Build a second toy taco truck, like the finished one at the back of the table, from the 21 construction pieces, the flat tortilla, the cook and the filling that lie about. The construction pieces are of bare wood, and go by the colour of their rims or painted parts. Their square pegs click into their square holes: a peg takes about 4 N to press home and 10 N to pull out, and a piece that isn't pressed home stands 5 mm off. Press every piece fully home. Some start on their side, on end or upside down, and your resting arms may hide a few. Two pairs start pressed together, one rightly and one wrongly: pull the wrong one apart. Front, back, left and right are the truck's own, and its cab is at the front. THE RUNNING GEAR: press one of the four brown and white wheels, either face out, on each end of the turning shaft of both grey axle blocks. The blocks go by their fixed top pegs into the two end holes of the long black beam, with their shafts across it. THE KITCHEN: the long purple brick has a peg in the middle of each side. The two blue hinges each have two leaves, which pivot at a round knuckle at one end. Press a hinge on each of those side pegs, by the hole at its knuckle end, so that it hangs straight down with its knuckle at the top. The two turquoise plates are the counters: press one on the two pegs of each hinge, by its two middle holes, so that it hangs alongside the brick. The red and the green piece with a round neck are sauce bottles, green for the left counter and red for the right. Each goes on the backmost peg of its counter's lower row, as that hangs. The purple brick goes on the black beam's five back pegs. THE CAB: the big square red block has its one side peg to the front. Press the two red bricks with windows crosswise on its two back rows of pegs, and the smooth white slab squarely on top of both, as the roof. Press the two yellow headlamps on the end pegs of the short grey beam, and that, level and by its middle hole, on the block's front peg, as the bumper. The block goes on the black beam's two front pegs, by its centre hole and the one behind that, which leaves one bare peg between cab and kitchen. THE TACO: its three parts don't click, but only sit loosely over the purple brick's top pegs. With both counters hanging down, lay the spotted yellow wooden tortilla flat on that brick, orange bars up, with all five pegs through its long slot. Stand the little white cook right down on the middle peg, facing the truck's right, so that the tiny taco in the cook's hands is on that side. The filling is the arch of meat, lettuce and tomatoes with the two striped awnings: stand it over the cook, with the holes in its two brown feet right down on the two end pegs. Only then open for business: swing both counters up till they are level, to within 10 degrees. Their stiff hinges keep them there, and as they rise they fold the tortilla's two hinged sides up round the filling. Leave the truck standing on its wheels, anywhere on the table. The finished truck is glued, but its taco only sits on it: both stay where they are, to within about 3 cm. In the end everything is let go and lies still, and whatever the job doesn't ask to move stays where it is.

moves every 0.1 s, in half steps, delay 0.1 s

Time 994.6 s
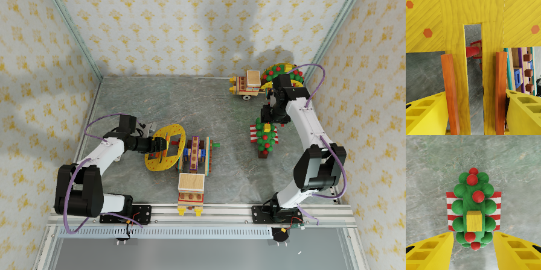C561 R573696377502596526600500493044 L460716356568570521573434483056

L499456503496492532490
L500458504497490534490
L498460505500490535490
L499464503500490535490
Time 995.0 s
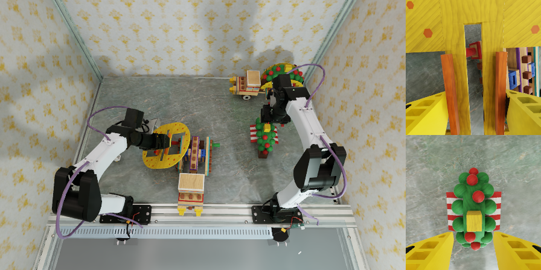C561 R573696377502596526600500493044 L462711356557580521582446484056

L496470502498488536490
L499472503498488536490
L502476506498488536490
L507482506497486538490
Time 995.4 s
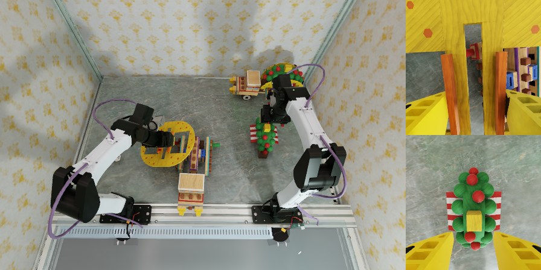C561 R573697377502596526600500493044 L465707356543587522590459485056

L510484504497486540490
L514484503499486539490
L515482505499484539490
L515484505500484537490
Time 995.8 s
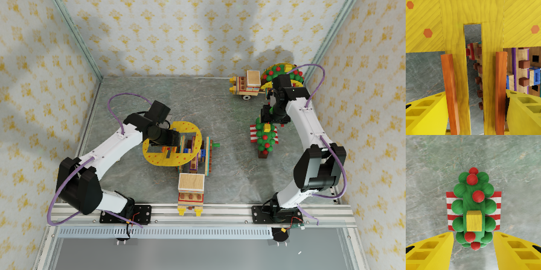C561 R573697377502597526600500493044 L470705356529593521596474487056

L517484504502484536490
L516486502502486532490
L518486501501488528490
L520486502502488525490
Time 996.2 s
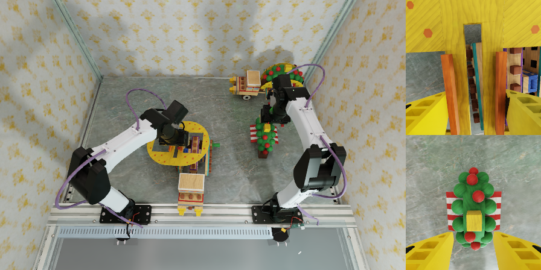C561 R573697377502597526600500493044 L477705356516596522599486490056

L524486501503488523490
L529486496502490521490
L531486496503492518490
L532488498503492516490
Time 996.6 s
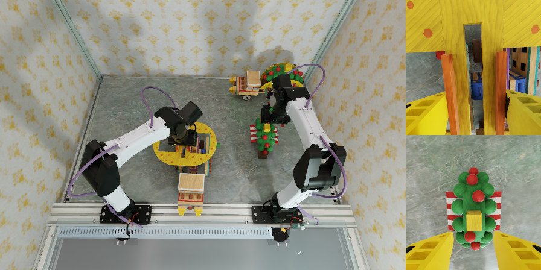C561 R573697377502597526600500493044 L485704356509597522599493492056

L529490496502492514490
L513490499504492514490
L510494498503494512490
L506498498503494512490
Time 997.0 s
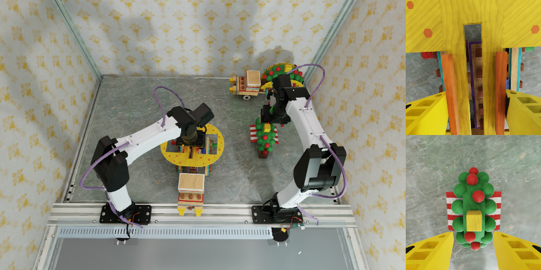C561 R573697377502597526600500493044 L492704355506597521600495493056

L512500497505496511490
L506500500505496511490
L499500503504496509490
L493502509506496508490
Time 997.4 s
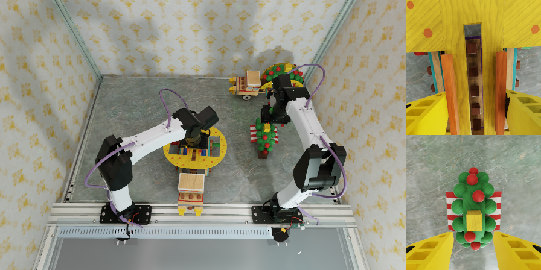C561 R573697377502597526600500493044 L495706353505598521600496494056

L491504510506496508490
L491510510506498508490
L491516508506498508490
L490518507506498508490
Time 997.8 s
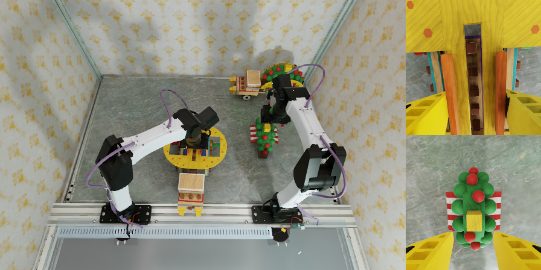C561 R573697377502597526600500493044 L495707353504598521600497494056

L491514508506498508490
L493506509506498508490
L494502511508498508490
L494502511508498508490
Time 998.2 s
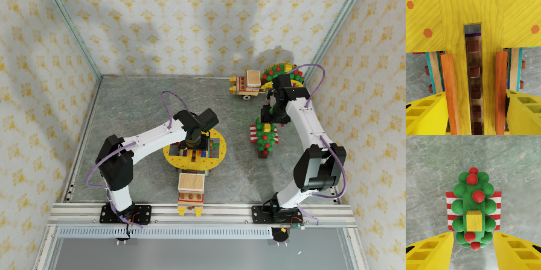C561 R573697377502597526600500493044 L494708353504598520600497494056

L494502511506498508490
L493502509505498507490
L494500507505498507490
L496498506
L499496503
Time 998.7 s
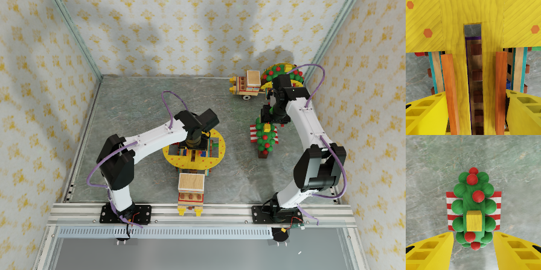C561 R573697377502597526600500493044 L493709354501598522600500495056

hold
hold
L503496501
L503494501
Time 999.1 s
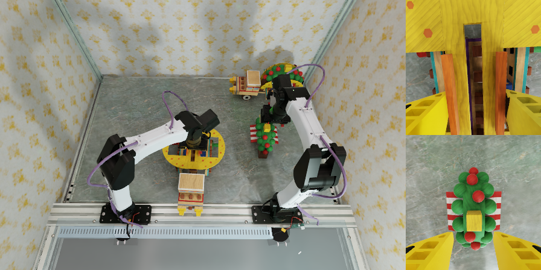C561 R573697377502597526600500493044 L493709354500597523600501495056

L503496501
L503496501
hold
hold
hold
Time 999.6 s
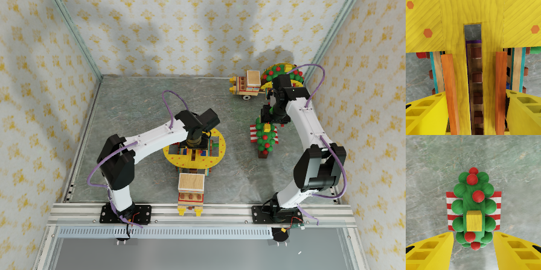C561 R573697377502597526600500493044 L494708354501597524600500495056

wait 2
L499504487
L500506480499500498490
L500506474
L495508474
L492504475498500496490
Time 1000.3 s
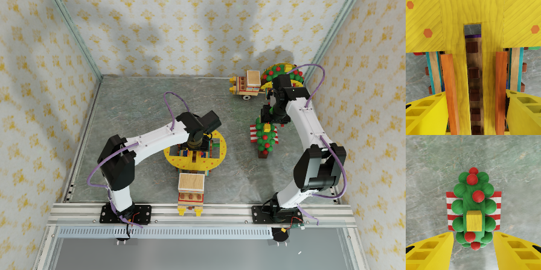C561 R573697377502597526600500493044 L495709352500597523600501495056

L491498480
L494500485
L498500490503500492490
L500496494503500492490
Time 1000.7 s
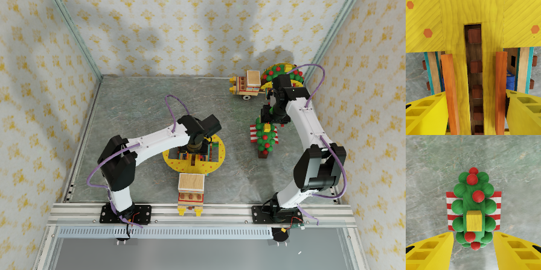C561 R573697377502597526600500493044 L494712350498598521600503495056

L500492494503500492490
L500490496503500492490
L498490494503500492490
L498490494501500493490
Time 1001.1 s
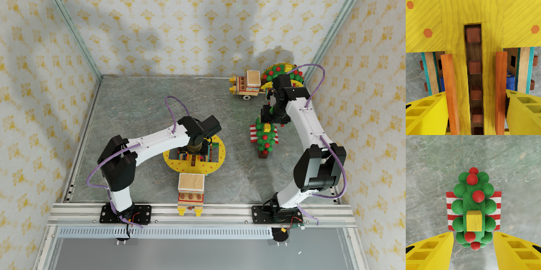C561 R573697377502597526600500493044 L494712350499598522600502495056

L498488494501500493490
L500488496501500493490
L500492496
L500498496
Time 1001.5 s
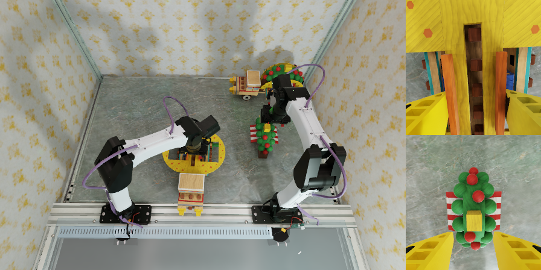C561 R573697377502597526600500493044 L493711350501597523600500495056

L501502497
hold
hold
hold
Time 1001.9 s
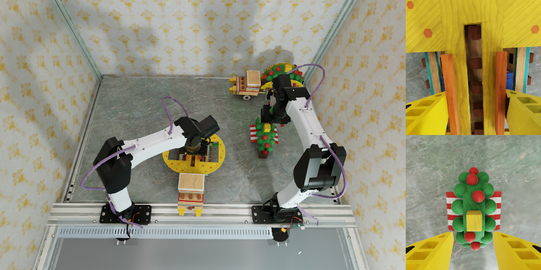C561 R573697377502597526600500493044 L493711349502597523600499495056

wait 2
L500510500499500503490
L500516500498500505490
L498522501497500508490
L498522501497500508490
L498522501497500508490
L498522501497500508490
L498528501495500509490
L498534501494500511490
L498536501494500511490
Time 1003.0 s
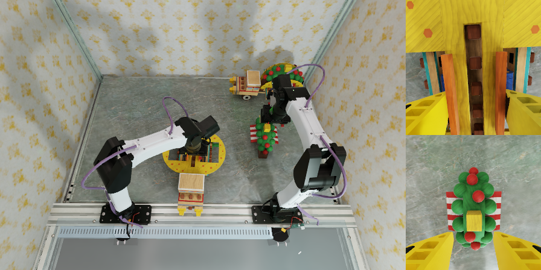C561 R573697377502597526600500493044 L494712349501598522600500495056

L497528499495500509490
L497518499496500506490
L497516499496500506490
L497516499496500506490
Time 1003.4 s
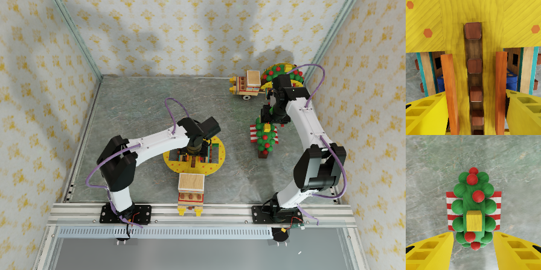C561 R573697377502597526600500493044 L494714349500598521600502495056

L497516499496500506490
L497516499496500506490
L497514499496500506490
L497514499
L498514496
L497512493495500504490
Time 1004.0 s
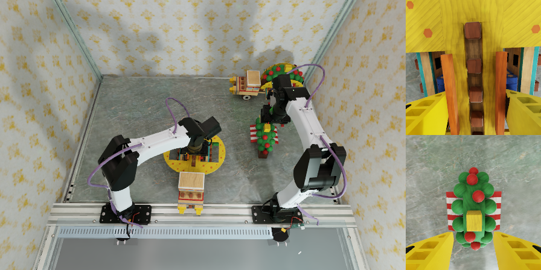C561 R573697377502597526600500493044 L494715351499597523600503495056

L496510491494500502490
L495510489493500503490
L495510489493500503490
L495510489493502503490
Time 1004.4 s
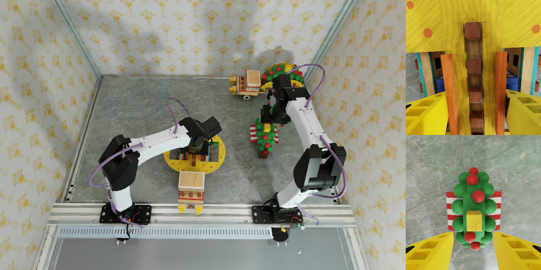C561 R573697377502597526600500493044 L494715351498597523600503495056

L495510487493502503490
L495510487493502503490
L497506493496500502490
L500500500500500500490
L500502500500500500514
L500502500500500500511
L500502500500500500510
hold
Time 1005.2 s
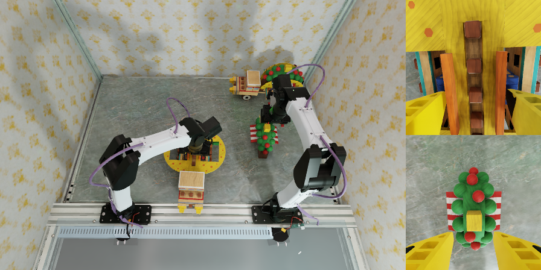C561 R573697377502597526600500493044 L494715351498597523600503496066

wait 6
L500488496
L500478494
L501466491
L502456488
L501446487
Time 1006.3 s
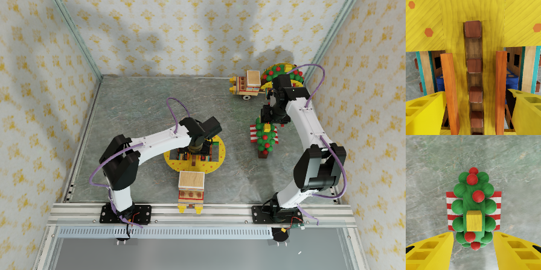C561 R573697377502597526600500493044 L494715351498597522600503495066

L500440489
L499436492
L496434491
L483436492506490500500
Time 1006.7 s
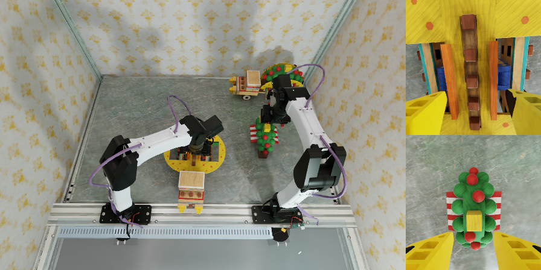C561 R573697377502597526600500493044 L495711349498598520600503495066

L469438494506482500500
L459436496509476501500
L454428498513472499500
L449424502516472497486
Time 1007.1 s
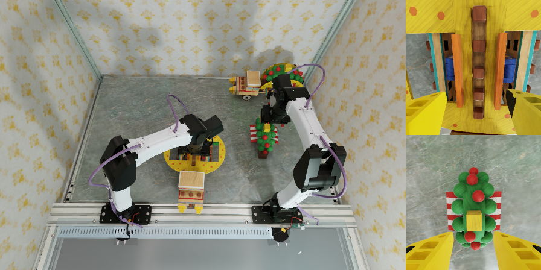C561 R573697377502597526600500493044 L493709347494598518600506501066

L440426508518470497486
L434432513519468499492
L426442514516468502500
L405452512516460506500
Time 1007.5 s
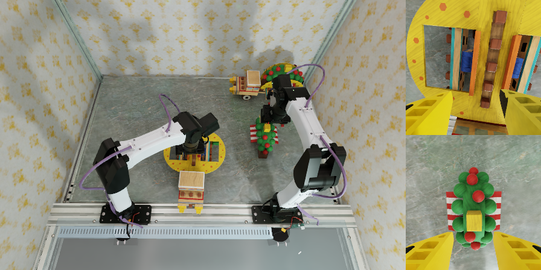C561 R573697377502597526600500493044 L488704346494598519599504513053

L389456510517454508500
L406458509516462506500
L404458510518460506500
L400462510518456507500
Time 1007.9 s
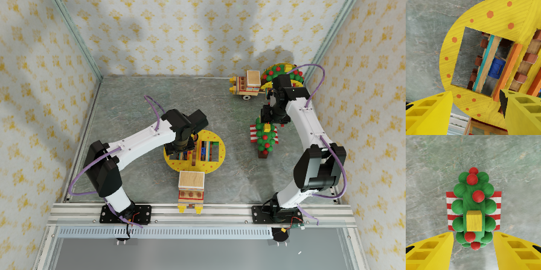C561 R573697377502597526600500493044 L478702347488598518595505531053

L410466508517464508500
L404464508517460508500
L399466508517458508500
L411468505515464509500
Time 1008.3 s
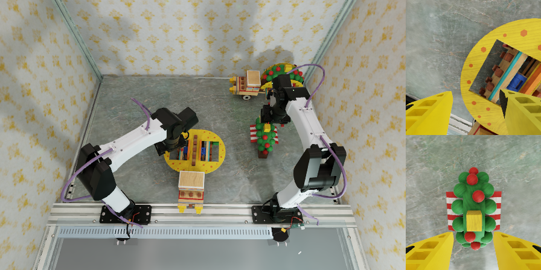C561 R573697377502597526600500493044 L468702348484597518588506548053

L404470504515462511500
L401472503517460510500
L409474501515466511500
L406474503517462510500
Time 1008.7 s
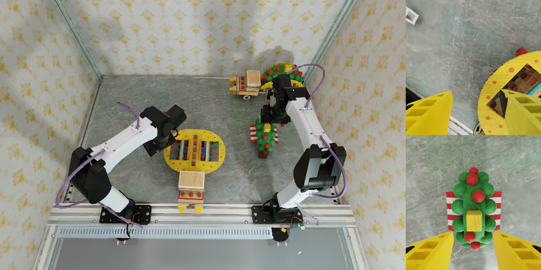C561 R573697377502597526600500493044 L456702349478596515577507564053

L402476505517460510500
L414478502515466511500
L411478505517464510500
L409484506518462512500
